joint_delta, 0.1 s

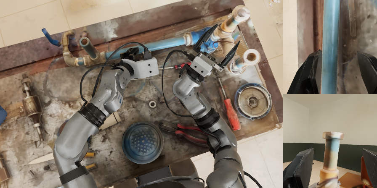R joints -35 -25 13 -3 3 10 -74, 349 -280 195, 48 -72 51, -83 -55 1, 63. L joints -96 27 -82 25 -29 29 -25, 412 -67 52, 50 -52 -69, -79 5 -61, 46. Camera 160 3 761, 19 -6 -98, -30 -95 0

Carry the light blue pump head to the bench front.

R493499494521503486508501 L503486498532505481495501
